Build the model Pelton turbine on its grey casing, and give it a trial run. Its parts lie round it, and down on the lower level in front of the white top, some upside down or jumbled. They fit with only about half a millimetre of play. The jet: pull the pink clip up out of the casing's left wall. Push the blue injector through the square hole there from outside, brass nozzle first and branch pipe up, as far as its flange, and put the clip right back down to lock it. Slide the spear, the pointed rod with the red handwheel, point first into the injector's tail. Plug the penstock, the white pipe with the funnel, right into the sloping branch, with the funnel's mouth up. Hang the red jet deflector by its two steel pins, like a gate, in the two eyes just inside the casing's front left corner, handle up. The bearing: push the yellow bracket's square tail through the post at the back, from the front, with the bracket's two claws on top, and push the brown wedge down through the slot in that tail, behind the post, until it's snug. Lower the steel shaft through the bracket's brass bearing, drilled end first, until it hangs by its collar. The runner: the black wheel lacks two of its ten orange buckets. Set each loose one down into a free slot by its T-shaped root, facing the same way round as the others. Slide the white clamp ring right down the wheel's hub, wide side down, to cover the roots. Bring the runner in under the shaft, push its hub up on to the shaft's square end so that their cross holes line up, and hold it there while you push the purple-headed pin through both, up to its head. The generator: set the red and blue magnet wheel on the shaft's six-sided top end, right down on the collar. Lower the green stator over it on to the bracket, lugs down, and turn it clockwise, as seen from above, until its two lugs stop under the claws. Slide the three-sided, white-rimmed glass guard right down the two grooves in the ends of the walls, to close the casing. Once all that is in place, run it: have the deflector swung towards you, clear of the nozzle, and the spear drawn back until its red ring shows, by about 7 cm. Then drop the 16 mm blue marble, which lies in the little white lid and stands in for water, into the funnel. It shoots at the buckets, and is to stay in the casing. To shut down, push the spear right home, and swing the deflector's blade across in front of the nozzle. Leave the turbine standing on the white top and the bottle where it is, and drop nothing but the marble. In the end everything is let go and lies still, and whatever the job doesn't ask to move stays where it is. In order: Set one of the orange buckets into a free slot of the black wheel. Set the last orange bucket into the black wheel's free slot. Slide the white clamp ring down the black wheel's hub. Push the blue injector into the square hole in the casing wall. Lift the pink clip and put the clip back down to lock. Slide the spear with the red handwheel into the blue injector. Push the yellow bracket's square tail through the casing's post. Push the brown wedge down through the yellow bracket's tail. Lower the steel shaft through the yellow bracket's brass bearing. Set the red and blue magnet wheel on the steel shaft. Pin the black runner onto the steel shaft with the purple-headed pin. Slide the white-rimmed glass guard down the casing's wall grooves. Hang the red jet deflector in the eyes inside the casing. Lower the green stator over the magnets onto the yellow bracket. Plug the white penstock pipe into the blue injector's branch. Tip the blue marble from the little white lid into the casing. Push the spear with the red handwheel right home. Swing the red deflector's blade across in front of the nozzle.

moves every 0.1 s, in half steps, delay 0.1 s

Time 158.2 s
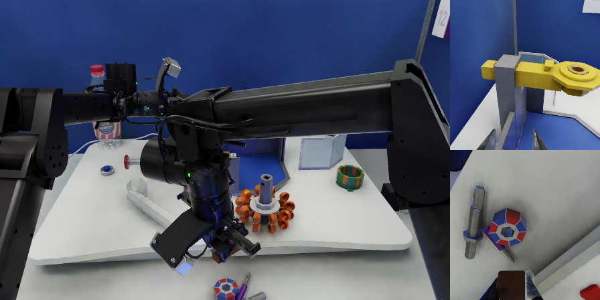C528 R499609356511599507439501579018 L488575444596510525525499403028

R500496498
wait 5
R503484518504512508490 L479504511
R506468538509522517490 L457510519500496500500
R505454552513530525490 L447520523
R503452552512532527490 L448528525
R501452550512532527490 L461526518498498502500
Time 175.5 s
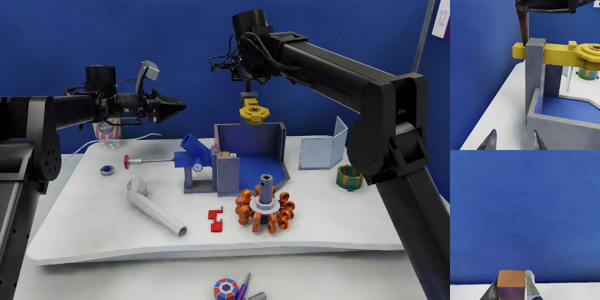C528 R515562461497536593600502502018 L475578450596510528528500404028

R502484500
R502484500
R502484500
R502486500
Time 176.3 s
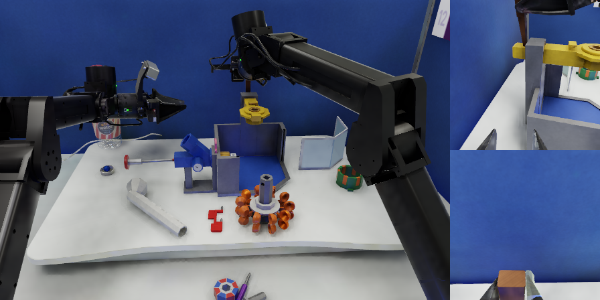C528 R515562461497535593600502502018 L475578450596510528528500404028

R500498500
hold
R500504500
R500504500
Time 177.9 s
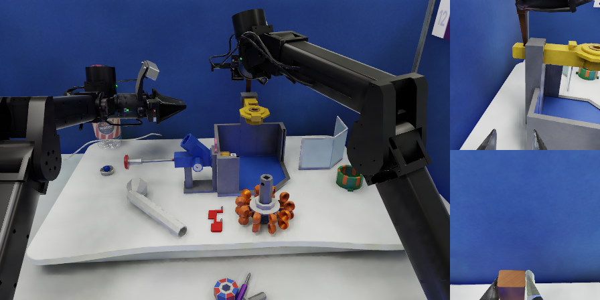C528 R515560461497535594600502502018 L475578450596510528528500404028

R500502502
R500514502
R500508502
hold
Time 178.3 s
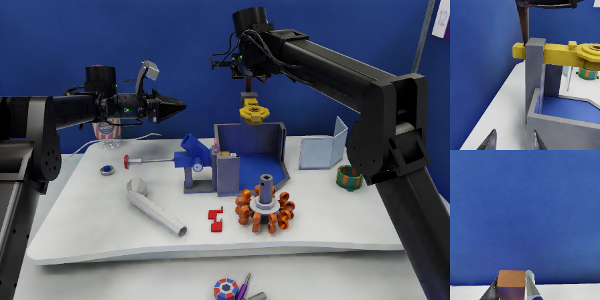C528 R515561461497536593600502502018 L475578450596510528528500404028

R500490500
R502486500
R500488500
R500490500
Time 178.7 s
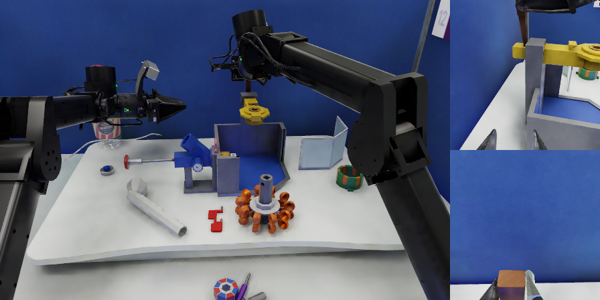C528 R515561461497535594600502502018 L475578450596510528528500404028

R500490500
R500492500
R500496500
hold
hold
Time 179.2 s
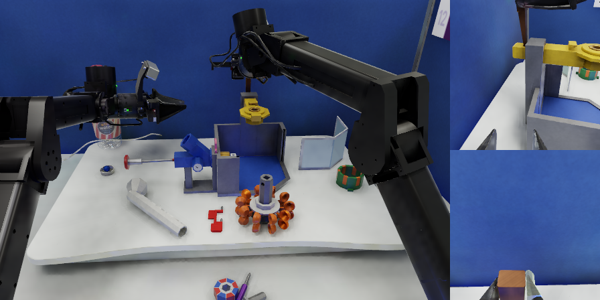C528 R515560461497534594600503502018 L475578450596510528528500404028

hold
R500496500
R500494500
R500490500
R502492502
R500504502
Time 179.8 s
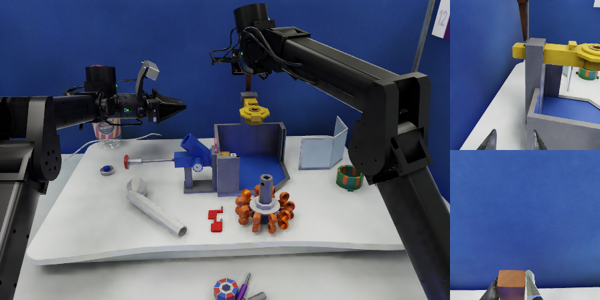C528 R515557461497532595600504502018 L475578450596510528528500404028

R500520502
R498526502
R498526502
R498514502
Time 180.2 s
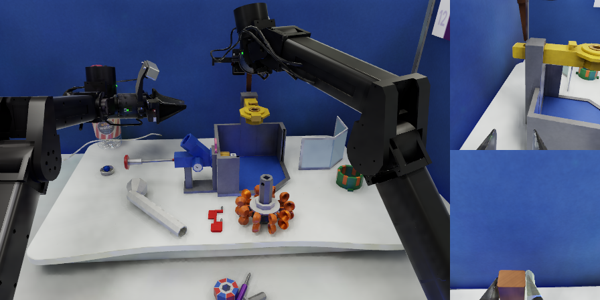C528 R515559461497534594600503502018 L475578450596510528528500404028

hold
R498496500
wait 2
R500500500
hold
R500504500
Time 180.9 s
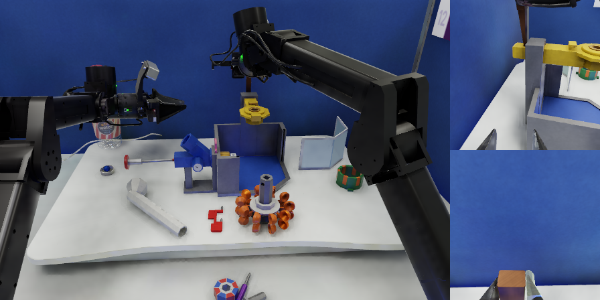C528 R515560461497534594600503502018 L475578450596510528528500404028

R500508498
R500508500
hold
R500504500
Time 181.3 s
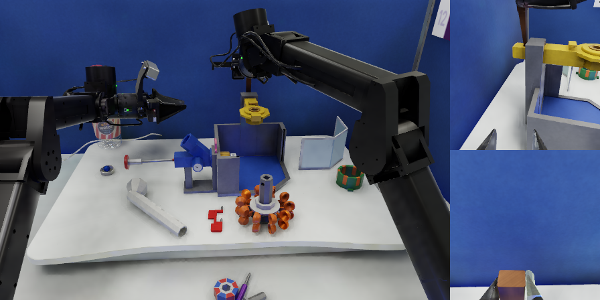C528 R515560461497534594600503502018 L475578450596510528528500404028

R500506500
R498508500
R500506498
R500506498
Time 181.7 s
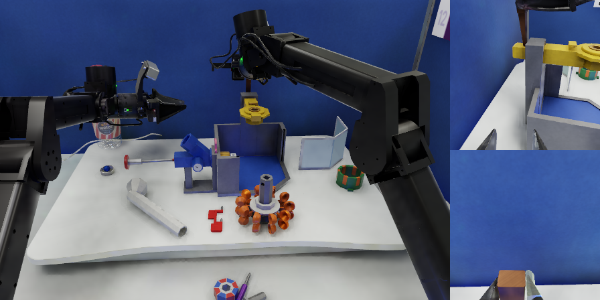C528 R515561461497534594600503502018 L475578450596510528528500404028

R500506500
R500508500
R502510500
R502510500
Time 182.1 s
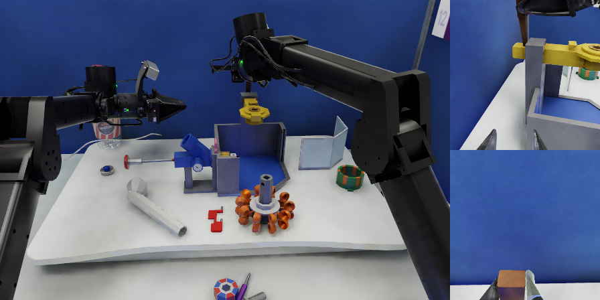C528 R515562461497534594600503502018 L475578450596510528528500404028

R500512498
R500514498
R502516500
R502516500
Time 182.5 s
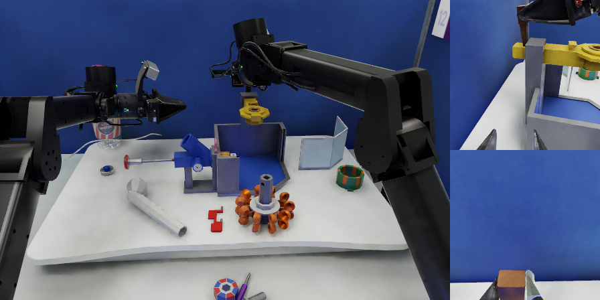C528 R515565461497534594600503502018 L475578450596510528528500404028

R502508500
R502508500
R500512498
R500518498
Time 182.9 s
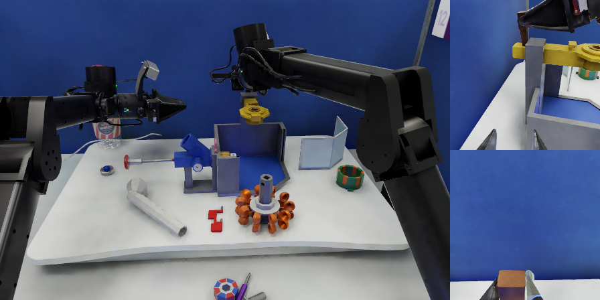C528 R515567460497534594600503502018 L475578450596510528528500404028

R502516500
R502520500
R500524498496500496490
R500528498494500496490
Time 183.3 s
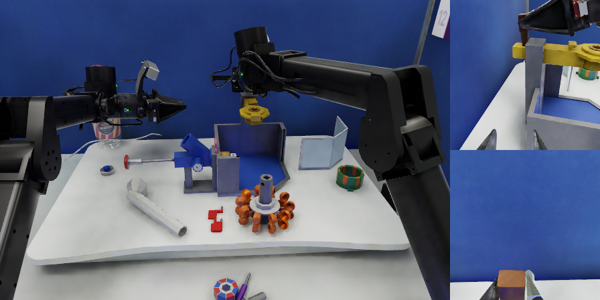C528 R515568460497533594600504502018 L475578450596510528528500404028

R500528498494500496490
R500532498492500496490
R500536498490500493490
R500538498490500493490
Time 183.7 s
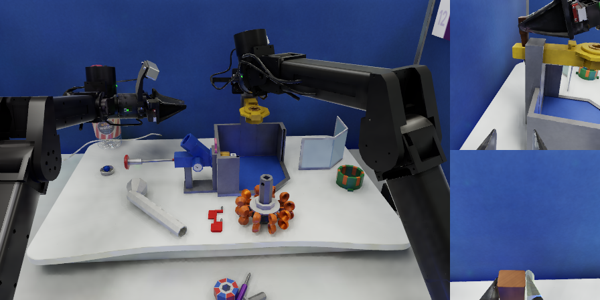C528 R515568460497533594600504502018 L475578450596510528528500404028

R500536498490500493490
R500536498490500493490
R500530498492500496490
R502524498492500496490
R502520500494500496490
R502514500496500498490
R500512500
R500512500
R500512500
R500512500
R500514500
R500512500
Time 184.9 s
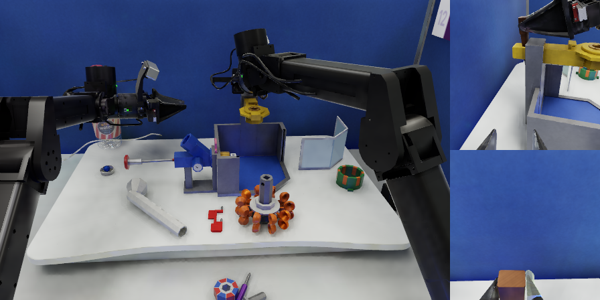C528 R515568460497533594600504502018 L475578450596510528528500404028

R502512500
R502512500
R500512500
R500510500
R500510500
R502510500
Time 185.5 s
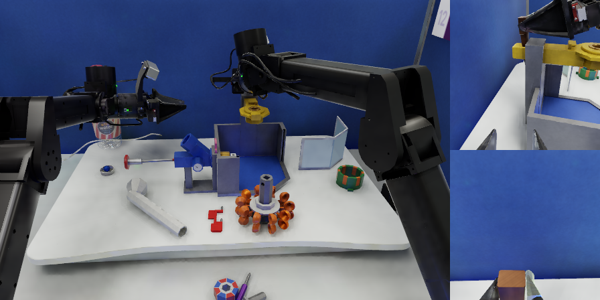C528 R515568460497533594600503502018 L475578450596510528528500404028

R502510498
R500508498
R500508498
R500508498
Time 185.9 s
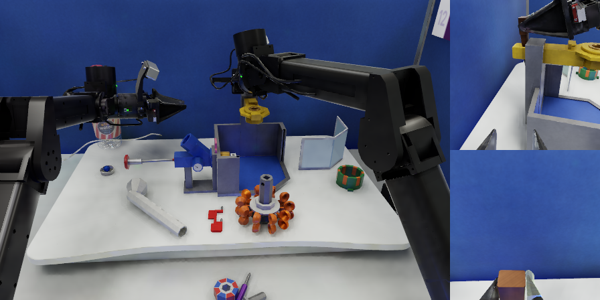C528 R515568460497533594600503502018 L475578450596510528528500404028

R500508498
R500508500
R500508500
R500506498
R500506500
R500506500
R500502500
R500498500500500500490
